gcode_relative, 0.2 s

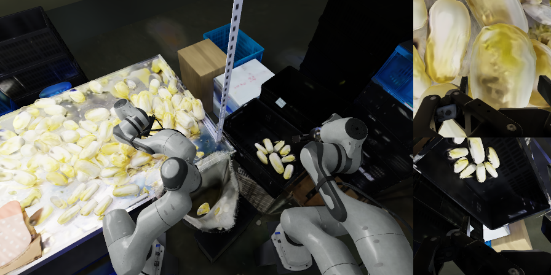R 344 -426 371, 45 1 -90, 2 100 2, 87. L 581 380 110, -2 -7 -100, -96 28 0, 87. Camera -149 42 1242, 53 -3 -84, -9 -100 -3

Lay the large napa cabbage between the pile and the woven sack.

T2 G91 G1 X0.0 Y-0.4 Z-11.3 A0.0 B0.0 C0.0 S87.5
